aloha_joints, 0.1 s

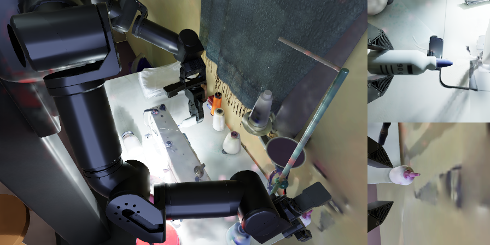R joints -3 -26 -18 -81 -7 47 24, 459 -526 128, 60 -5 -80, -7 -100 1, 55. L joints -43 18 -64 -59 -66 -44 -50, 393 37 66, 2 -20 -98, -7 98 -20, 40. Camera 25 -638 910, 27 60 -75, 91 -41 0
[-0.755, 0.316, -1.123, -1.026, -1.157, -0.775, -0.866, 0.39, -0.059, -0.456, -0.315, -1.416, -0.116, 0.820, 0.427, 0.53]

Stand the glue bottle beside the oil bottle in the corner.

[-0.753, 0.318, -1.120, -1.028, -1.154, -0.777, -0.868, 0.00, -0.059, -0.456, -0.315, -1.416, -0.116, 0.820, 0.427, 0.55]
